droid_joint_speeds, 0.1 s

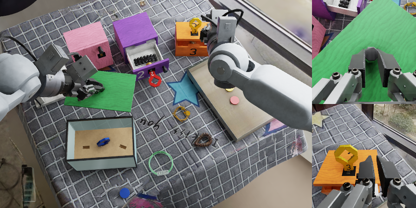R joints -13 54 -31 86 84 -19 56, 714 -217 158, 81 -15 -56, -19 -98 -1, 9. L joints 132 39 -77 -94 -76 20 25, 541 154 179, 26 -52 -82, -89 -45 0, 18. Camera 109 68 987, 40 -7 -92, -17 -99 0

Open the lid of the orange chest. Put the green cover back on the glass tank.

[-0.70, -0.25, -0.35, 0.40, -0.91, 1.08, 0.06, 0.94, -0.27, -0.74, 0.16, -0.99, 0.01, 0.29, -0.64, 0.97]
